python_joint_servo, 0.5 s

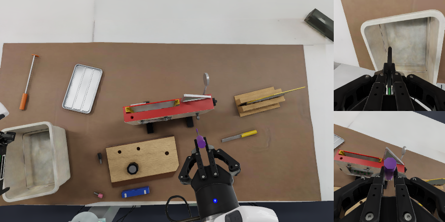R joints 36 -31 9 -129 -39 132 46, 427 -80 448, 77 5 -64, 24 -95 22, 18. L joints 6 -10 1 -117 18 95 5, 427 566 255, -29 26 -92, -2 -96 -27, 9. Camera 451 16 885, 13 -3 -99, -1 -100 3
right.servo_j([0.634, -0.535, 0.150, -2.249, -0.684, 2.312, 0.800])
right.gripper.move(0.018)
left.servo_j([0.103, -0.168, 0.010, -2.045, 0.311, 1.652, 0.094])
left.gripper.move(0.009)

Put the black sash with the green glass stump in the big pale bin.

right.servo_j([0.649, -0.558, 0.138, -2.266, -0.674, 2.304, 0.785])
right.gripper.move(0.000)
left.servo_j([0.106, -0.226, 0.018, -2.115, 0.324, 1.674, 0.163])
left.gripper.move(0.000)
